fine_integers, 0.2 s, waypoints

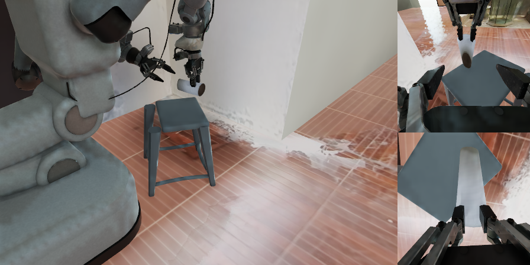R 388 -126 385, 5 -1 -100, 96 26 5, 22. L 350 -11 411, 28 -89 -35, -96 -28 -5, 86. Camera -353 -865 839, 61 59 -53, 70 -72 0
38819,-12579,38497,18797,24585,388,2159,34975,-1130,41139,17019,-13141,12315,8585

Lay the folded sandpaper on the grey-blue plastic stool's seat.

38571,-12805,38789,18502,24707,187,1108,34816,-1385,41183,16953,-13263,12271,8484
